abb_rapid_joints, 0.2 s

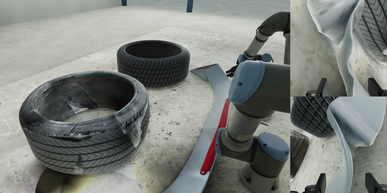R joints -160 -118 -117 -70 156 -68, 255 -658 76, 80 50 -34, 3 -60 -80, 62. L joints 3 -117 -104 -97 46 88, 303 700 83, 74 -50 -45, 5 -63 77, 63. Camera 201 1022 788, 37 -78 -51, -90 -43 0
T_ROB_R: MoveAbsJ [-160.3,-117.7,-117.2,-69.5,156.1,-68.1], vmax, fine, tool0;
T_ROB_R: g_MoveTo 61.8;
T_ROB_L: MoveAbsJ [2.5,-117.3,-104.4,-96.9,45.7,87.7], vmax, fine, tool0;
T_ROB_L: g_MoveTo 63.5;

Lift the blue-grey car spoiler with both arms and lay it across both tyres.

T_ROB_R: MoveAbsJ [-157.9,-118.4,-119.8,-61.6,157.4,-62.9], vmax, fine, tool0;
T_ROB_R: g_MoveTo 61.6;
T_ROB_L: MoveAbsJ [0.8,-117.4,-106.5,-93.5,44.4,86.0], vmax, fine, tool0;
T_ROB_L: g_MoveTo 62.8;
